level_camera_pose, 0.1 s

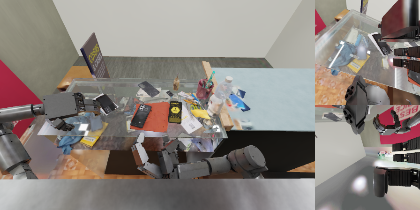R 3 400 194, -39 -14 91, 51 79 34, 95, tips -59 -42 149, -88 -148 147, -66 -171 144, -6 -90 64. L -359 527 367, -17 98 11, 65 2 76, 96, tips -60 61 142, -81 169 130, -59 195 128, -11 105 32. Base. Head 0 50. Camera 632, 0 77 64, 100 0 0
R501600299461486591551579534095t500500500i500500500m500500500r500500500 L410632342483598511565502576096t500500500i500500500m500500500r500500500 B500500500 E500500

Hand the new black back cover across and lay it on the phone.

R501600299461486591551579534097 L410632342483598511565503576096 B510499500 E500499
